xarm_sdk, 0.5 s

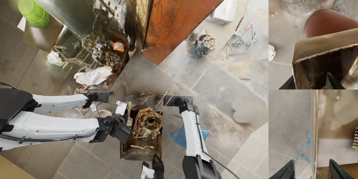R -418 -163 414, 8 -5 -100, 100 4 8, 40. L -121 82 413, -14 -18 -97, -11 -98 19, 33. Camera 83 5 942, -3 2 -100, 6 -100 -2
right.set_servo_cartesian([-418.3, -163.0, 414.2, 175.6, 2.7, 91.8])
right.set_gripper_position(349)
left.set_servo_cartesian([-120.7, 81.7, 413.3, 168.9, 6.8, -7.6])
left.set_gripper_position(287)

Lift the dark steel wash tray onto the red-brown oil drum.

right.set_servo_cartesian([-417.7, -160.3, 479.4, 178.7, 1.0, 91.0])
right.set_gripper_position(361)
left.set_servo_cartesian([-106.9, 94.7, 471.3, 173.3, 6.1, -5.9])
left.set_gripper_position(290)
